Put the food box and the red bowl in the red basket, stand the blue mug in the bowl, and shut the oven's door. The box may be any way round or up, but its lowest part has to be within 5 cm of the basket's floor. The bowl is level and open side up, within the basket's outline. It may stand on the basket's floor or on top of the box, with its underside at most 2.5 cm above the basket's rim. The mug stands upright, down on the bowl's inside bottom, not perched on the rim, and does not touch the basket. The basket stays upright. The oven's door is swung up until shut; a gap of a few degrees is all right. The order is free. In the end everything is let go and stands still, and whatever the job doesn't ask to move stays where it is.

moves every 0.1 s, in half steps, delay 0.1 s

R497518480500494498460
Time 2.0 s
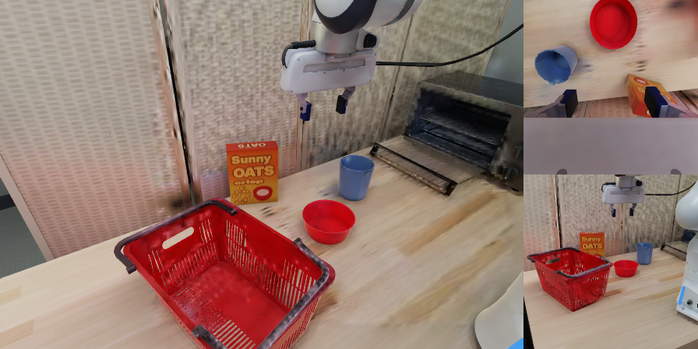C532 R532559403496600504591501541082e600456314

R495538460500486496460
R493566431500476494474
R492588413502468494493
R492608403503462492500
R494622403505458492500
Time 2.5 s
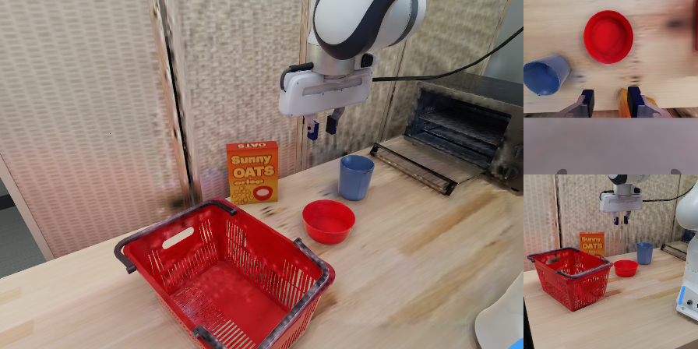C532 R530571391499600503585499552040e598456315

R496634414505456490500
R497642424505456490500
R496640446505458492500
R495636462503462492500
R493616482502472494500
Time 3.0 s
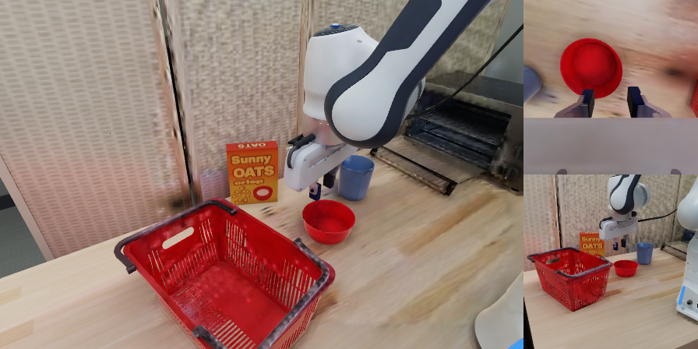C532 R530596376504600506568492573040e590458322

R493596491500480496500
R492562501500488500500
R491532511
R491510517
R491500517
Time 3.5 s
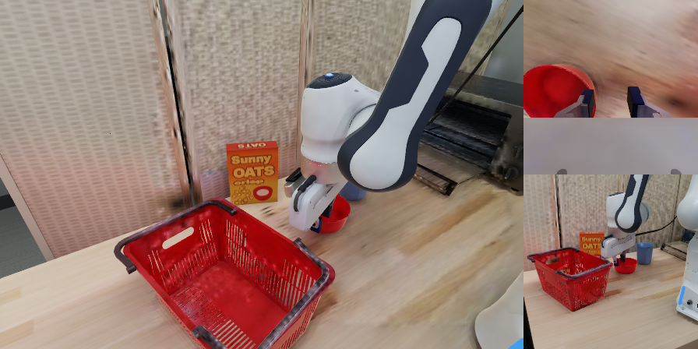C532 R530609373506600506560492580040e581461332

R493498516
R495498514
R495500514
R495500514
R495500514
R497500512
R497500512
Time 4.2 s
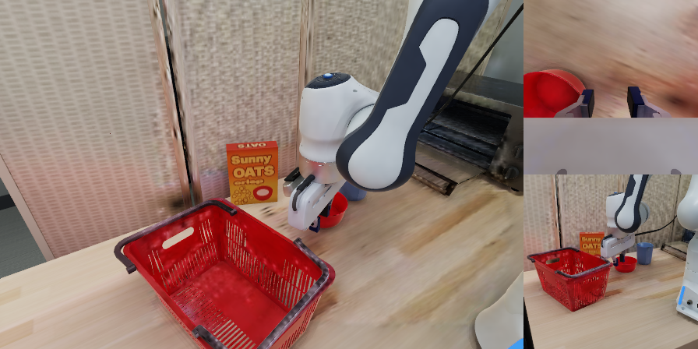C532 R530608374506600506560492580040e580461332

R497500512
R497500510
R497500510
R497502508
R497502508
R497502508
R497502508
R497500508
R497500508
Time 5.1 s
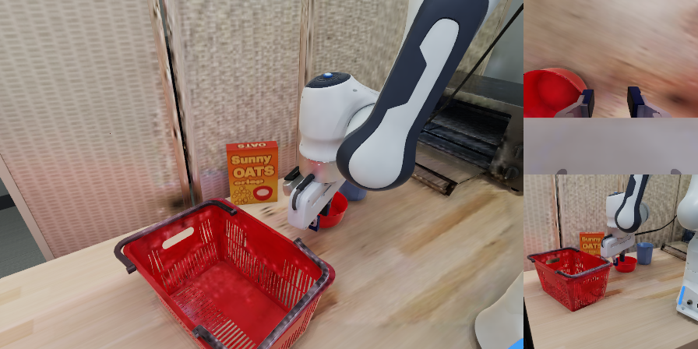C532 R530608374505600507560492580040e580461333

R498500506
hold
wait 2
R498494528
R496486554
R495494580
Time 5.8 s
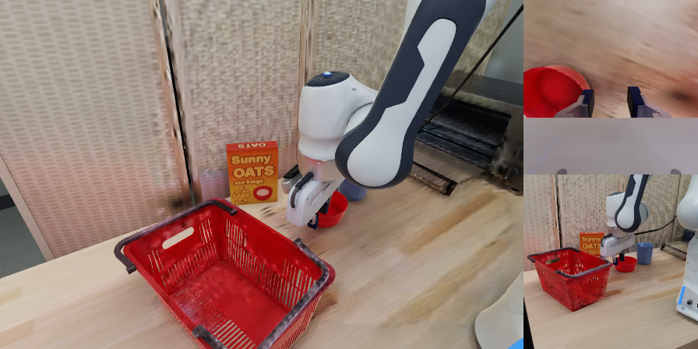C532 R529607377504600508561491579040e580462335

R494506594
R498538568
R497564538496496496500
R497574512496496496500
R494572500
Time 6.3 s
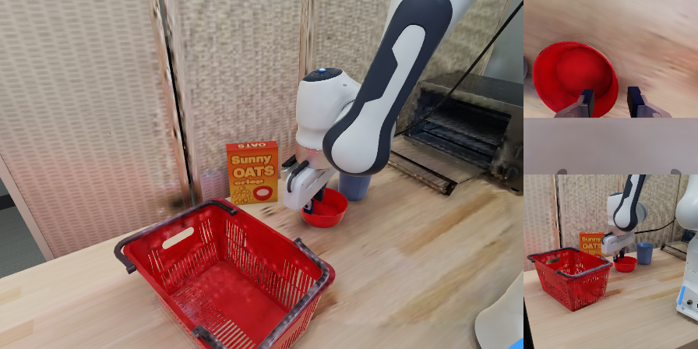C532 R529612390505600508561491579040e577465341

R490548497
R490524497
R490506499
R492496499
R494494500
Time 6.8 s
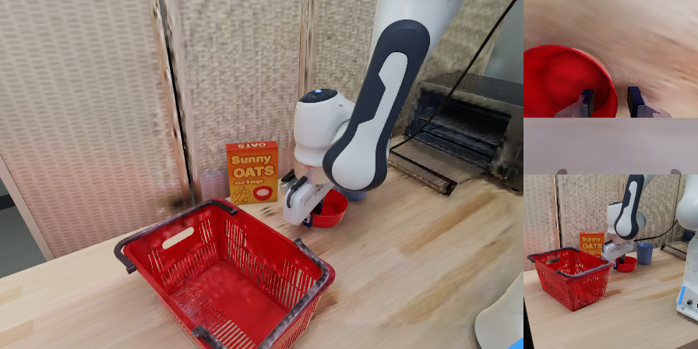C532 R529619389505600507561492579040e572470347

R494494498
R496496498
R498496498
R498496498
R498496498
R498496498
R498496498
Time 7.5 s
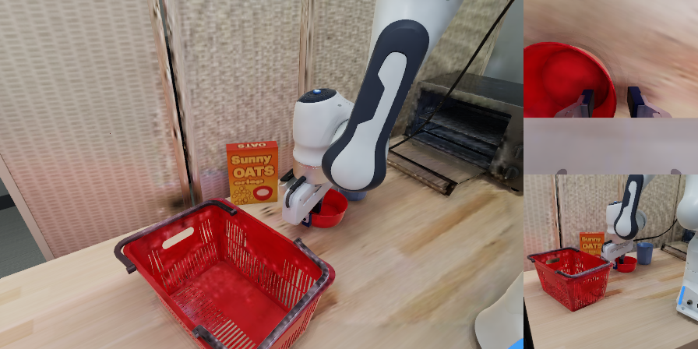C532 R528619389505600507561491579040e572470347

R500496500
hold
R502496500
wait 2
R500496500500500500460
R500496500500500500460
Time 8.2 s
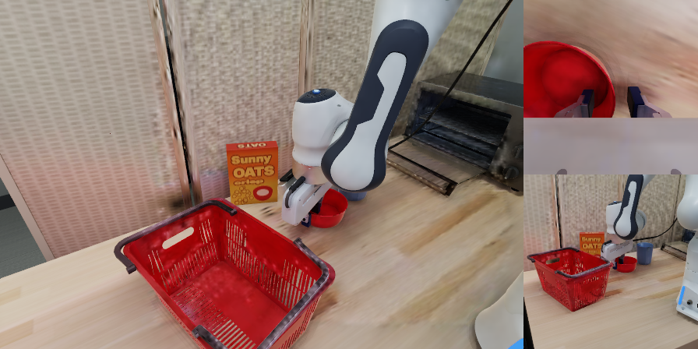C532 R528619389505600507561491579023e572470346

R500496500500500500477
R502496498500500500494
R502502496498498498495
R504504494
R504504494
